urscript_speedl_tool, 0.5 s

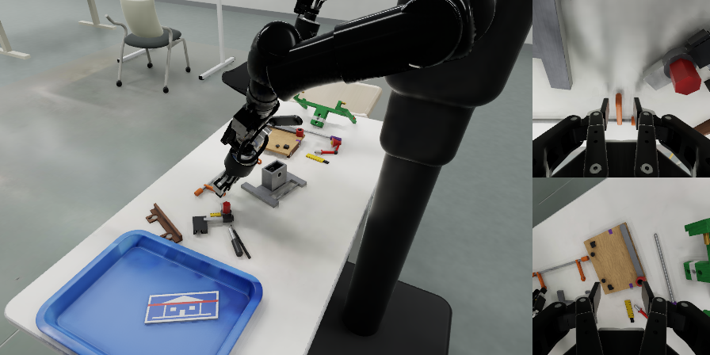R 85 448 1159, -27 96 -10, 73 27 62, 53. L -114 650 808, -39 88 26, -54 1 -84, 34. Camera 677, 0 60 80, 100 -1 0

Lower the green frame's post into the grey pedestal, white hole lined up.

speedl(in_tool([0.000, 0.000, 0.000, 0.00, 0.00, 0.00]), a=5) # right
rq_move(106) # right
speedl(in_tool([0.000, 0.000, 0.008, 0.00, 0.00, 0.00]), a=5) # left
rq_move(161) # left
